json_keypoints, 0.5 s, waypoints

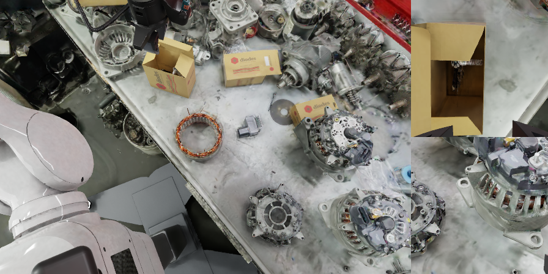R 364 -259 247, 45 57 -69, 82 -57 5, 80. L 253 419 254, 0 4 -100, -67 -74 -3, 44. Camera 193 39 762, 12 26 -96, 91 -42 0
{"right": {"points": [310.8, -327.5, 329.3, 323.6, -229.8, 244.5, 405.3, -287.3, 249.6]}, "left": {"points": [252.8, 414.6, 374.1, 231.6, 395.5, 253.2, 274.5, 443.5, 255.2]}}

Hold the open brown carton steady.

{"right": {"points": [317.0, -298.7, 313.9, 316.9, -202.3, 226.6, 404.5, -250.3, 230.8]}, "left": {"points": [257.2, 406.6, 360.4, 229.4, 394.2, 240.6, 270.3, 437.5, 241.4]}}
